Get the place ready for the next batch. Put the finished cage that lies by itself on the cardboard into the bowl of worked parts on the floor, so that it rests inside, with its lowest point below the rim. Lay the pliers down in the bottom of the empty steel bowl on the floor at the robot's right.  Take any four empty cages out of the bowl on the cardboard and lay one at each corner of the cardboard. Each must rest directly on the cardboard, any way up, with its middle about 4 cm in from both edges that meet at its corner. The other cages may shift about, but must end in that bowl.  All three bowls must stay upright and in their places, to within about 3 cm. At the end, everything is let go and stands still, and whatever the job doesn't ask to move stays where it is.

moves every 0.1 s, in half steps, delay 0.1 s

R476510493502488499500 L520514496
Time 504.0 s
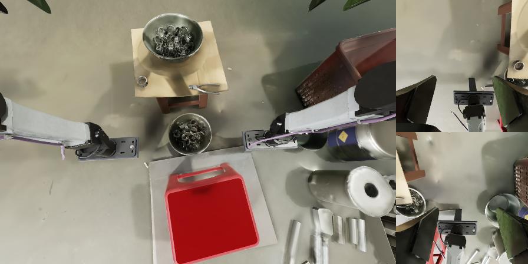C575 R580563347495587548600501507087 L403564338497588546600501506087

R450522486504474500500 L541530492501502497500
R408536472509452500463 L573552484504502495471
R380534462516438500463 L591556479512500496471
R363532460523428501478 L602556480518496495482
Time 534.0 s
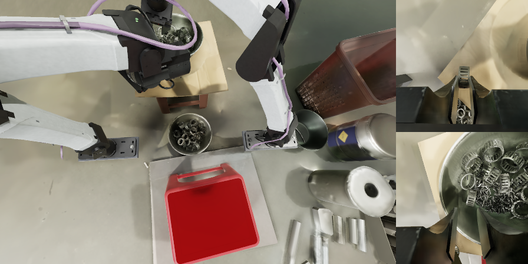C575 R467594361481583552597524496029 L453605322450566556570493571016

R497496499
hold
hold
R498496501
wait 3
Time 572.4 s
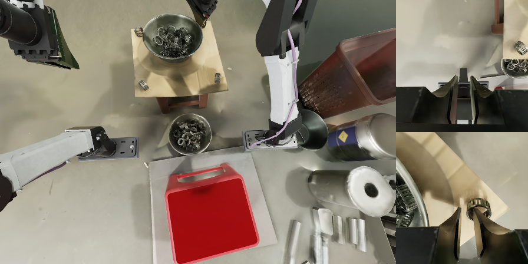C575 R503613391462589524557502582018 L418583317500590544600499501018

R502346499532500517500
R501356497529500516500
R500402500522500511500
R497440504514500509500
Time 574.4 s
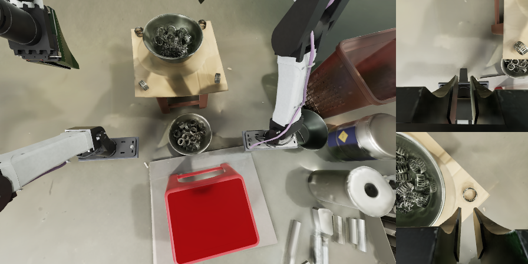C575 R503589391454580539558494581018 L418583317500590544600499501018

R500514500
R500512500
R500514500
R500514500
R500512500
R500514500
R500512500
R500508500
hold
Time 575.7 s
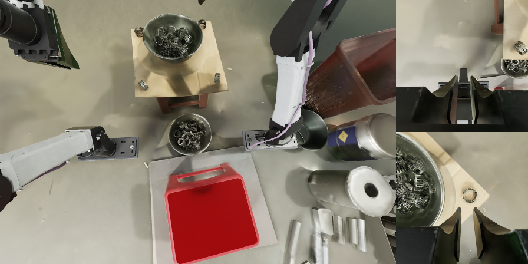C575 R503590391454580538558494582018 L418583317500590544600499501018

hold
hold
hold
hold
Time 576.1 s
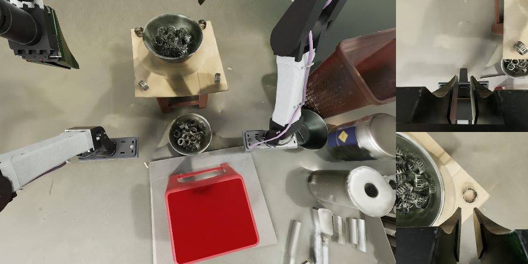C575 R503590391454580538558494582018 L418583317500590544600499501018

hold
hold
hold
hold
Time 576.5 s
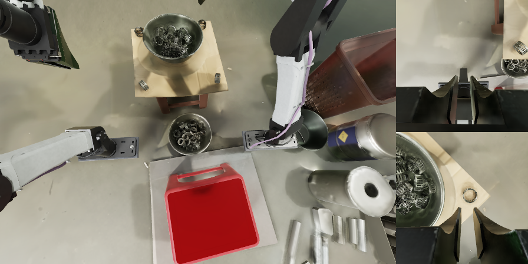C575 R503590391454580538558494582018 L418583317500590544600499501018

done
